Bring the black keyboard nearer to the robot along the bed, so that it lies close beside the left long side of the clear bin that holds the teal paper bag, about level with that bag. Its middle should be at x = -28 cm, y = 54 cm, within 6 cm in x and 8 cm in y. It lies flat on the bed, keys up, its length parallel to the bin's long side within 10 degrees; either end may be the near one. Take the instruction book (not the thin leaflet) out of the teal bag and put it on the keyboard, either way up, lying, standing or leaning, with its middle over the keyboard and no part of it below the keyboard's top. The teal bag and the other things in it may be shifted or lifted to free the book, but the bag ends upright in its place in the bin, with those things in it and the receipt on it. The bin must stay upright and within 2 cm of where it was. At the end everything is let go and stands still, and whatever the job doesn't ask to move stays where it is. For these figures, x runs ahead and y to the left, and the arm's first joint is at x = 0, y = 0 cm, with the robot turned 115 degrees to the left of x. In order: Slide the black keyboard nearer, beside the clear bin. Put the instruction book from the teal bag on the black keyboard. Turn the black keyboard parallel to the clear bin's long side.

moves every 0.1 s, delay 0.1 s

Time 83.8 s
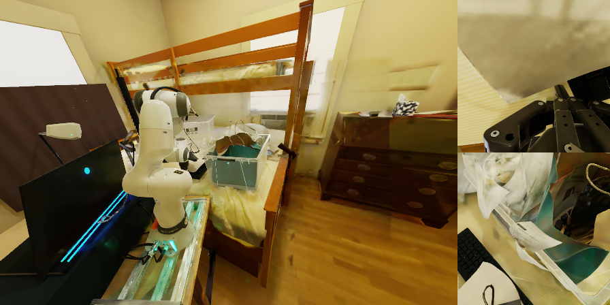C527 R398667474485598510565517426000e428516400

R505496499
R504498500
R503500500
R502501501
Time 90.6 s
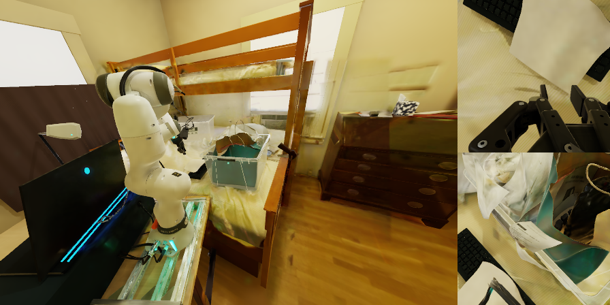C527 R402620491512594531516529406030e425501374

R482542546504501504482
R482542545503501504485
R484546541503500503488
R488548539502500503491
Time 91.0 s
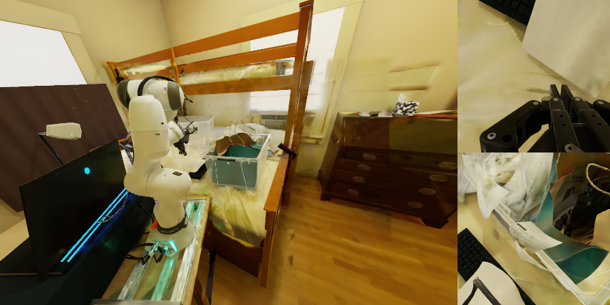C527 R399630500511593535515533407009e428507388

R492548535502500502491
R494539529
R496535524
R498531521
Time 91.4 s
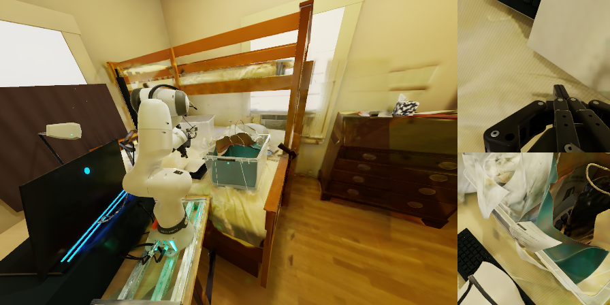C527 R398641507509593536514534407000e428514398

R499528518
R499527516
R499524514
R499522513
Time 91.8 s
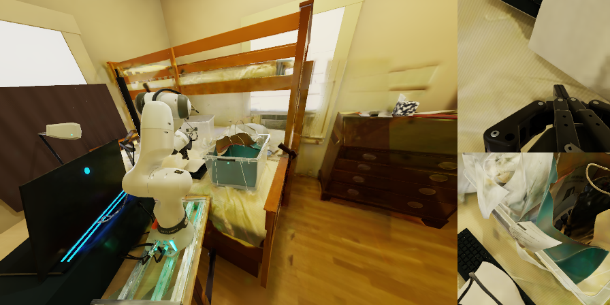C527 R398646510509593536514534407000e428518403

R499520512
R499520512
R498520512
R498519511
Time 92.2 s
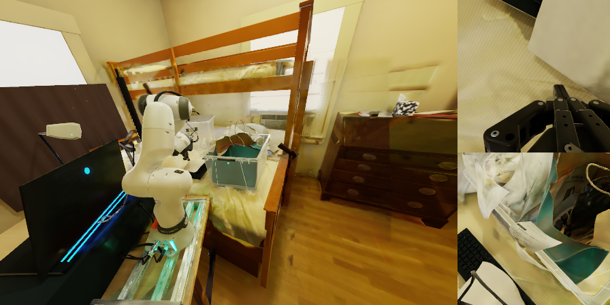C527 R399650511509593536514534407000e428520405

R498516510
R498514509
R498511508
R498510508
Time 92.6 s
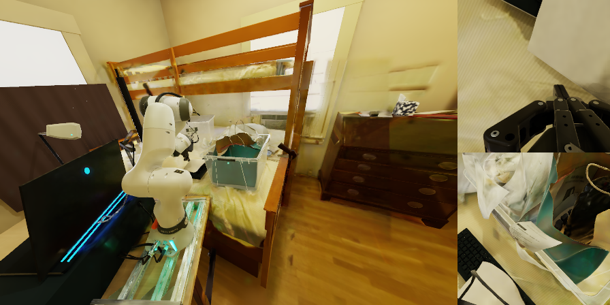C527 R399652512509593536514534407000e428522407

R498510507
R498510507
R498510506
R498508504
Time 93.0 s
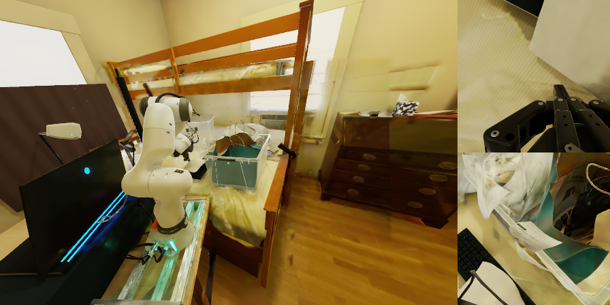C527 R399653513509593536514535407000e428522407

R499504503
hold
R501498500
R501497499
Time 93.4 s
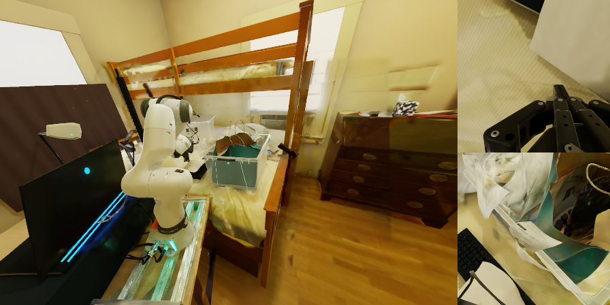C527 R398655514509593536514535407000e427524409

R501498498
R501498498
R501498498
R501498498
R501498498
R501498498
R501498498
R501498498
R501498498
R501499498
R501500497
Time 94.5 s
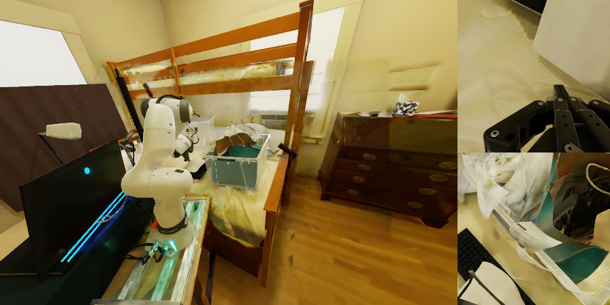C527 R398654515509593537514535408000e427524409

R501501497
R501501497
R500500498
hold
hold
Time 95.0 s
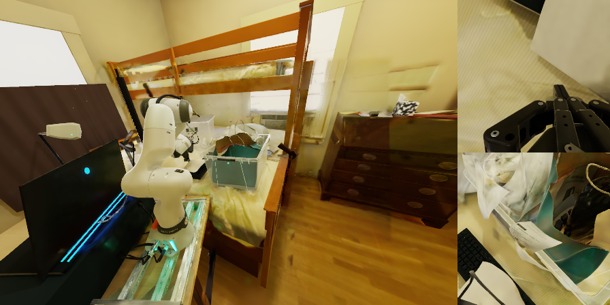C527 R398654514509593536514535407000e427524409

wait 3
R504500499
R508500498
R511500497
R513500497
R513500497
R512500497
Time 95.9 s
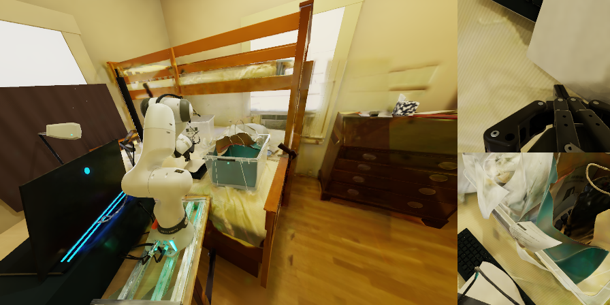C527 R402654513509593536513535407000e428523408

R511499497
R510499498
R508499498
R505500499
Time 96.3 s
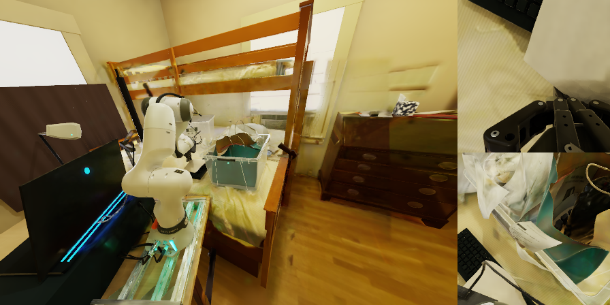C527 R405654512509593536512535407000e429522407

R503500500
hold
R491495500
R482490498
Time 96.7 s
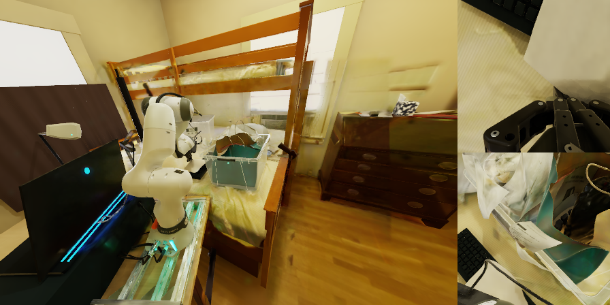C527 R406654512509593536512535407000e429522407

R481469488
R482450477
R491435465498499499514
R501428455496500498512
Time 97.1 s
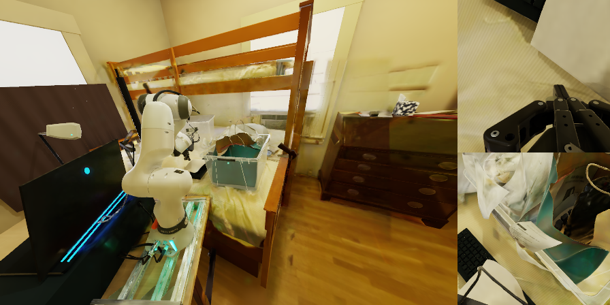C527 R400646510507592538514537408002e428517402

R511429446493500497533
R517434440491500497523
R519438437490500497540
R519440437490499497539
